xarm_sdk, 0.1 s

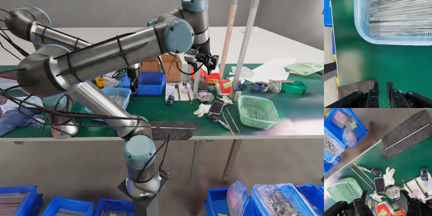R 375 -364 414, 48 1 -88, 0 100 1, 60. L 352 38 176, -8 -8 -99, 85 51 -11, 18. Camera -325 -636 706, 68 48 -56, 57 -82 0
right.set_servo_cartesian([374.8, -363.7, 413.8, 179.3, 28.7, 179.7])
right.set_gripper_position(578)
left.set_servo_cartesian([352.4, 38.1, 176.5, -173.9, 1.7, 120.9])
left.set_gripper_position(171)

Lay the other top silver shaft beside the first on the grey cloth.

right.set_servo_cartesian([374.8, -363.6, 413.9, 179.3, 28.8, 179.7])
left.set_servo_cartesian([359.8, 55.4, 168.7, -174.7, 2.4, 114.4])
left.set_gripper_position(173)
